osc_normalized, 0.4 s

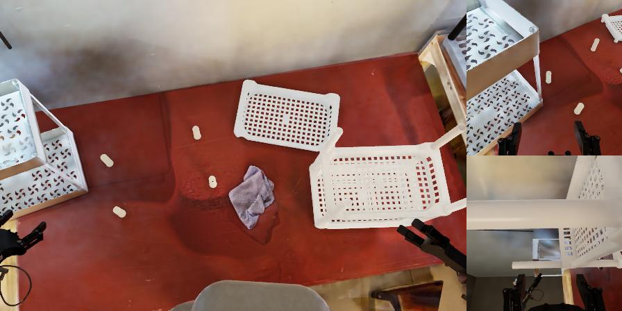R 216 -366 218, 64 77 0, -1 1 -100, 69. L 253 450 253, 75 -28 -60, -35 -94 0, 70. Camera 106 21 1084, 31 -1 -95, -4 -100 0

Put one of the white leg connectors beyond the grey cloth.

[-0.001, -0.005, 0.009, -0.001, -0.007, -0.004, -0.98, 0.012, -0.004, -0.020, -0.003, 0.000, -0.002, -1.00]
